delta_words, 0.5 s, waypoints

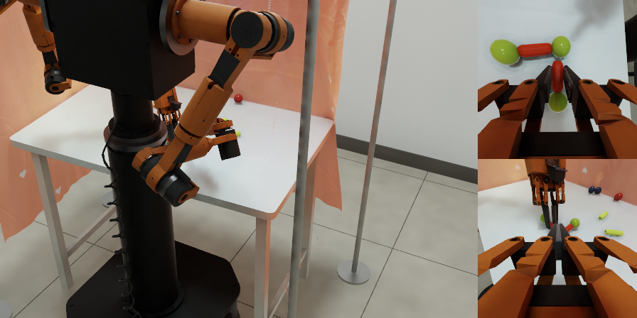R -154 955 1602, -35 53 77, 91 0 41, 0. L -212 1024 1680, 21 90 -38, -52 -23 -82, 17. Camera 1056, 0 55 84, 100 0 0

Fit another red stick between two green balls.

R right 0 L left 2 down 4 near 5 tipaway 1 cw 4 close 5
